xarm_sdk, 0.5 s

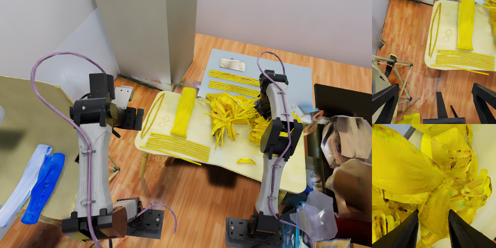R 482 -295 94, -3 -28 -96, -85 -49 16, 36. L 274 267 316, 49 -2 -87, -4 -100 0, 90. Camera -84 42 919, 51 3 -86, 10 -100 2
right.set_servo_cartesian([481.7, -294.6, 94.1, 170.3, -12.9, -57.8])
right.set_gripper_position(346)
left.set_servo_cartesian([273.8, 266.8, 316.3, 179.8, -29.2, -2.1])
left.set_gripper_position(850)

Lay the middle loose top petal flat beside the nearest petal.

right.set_servo_cartesian([481.7, -293.6, 105.6, 170.4, -12.1, -57.8])
right.set_gripper_position(245)
left.set_servo_cartesian([273.7, 266.7, 316.4, 179.8, -29.2, -2.1])
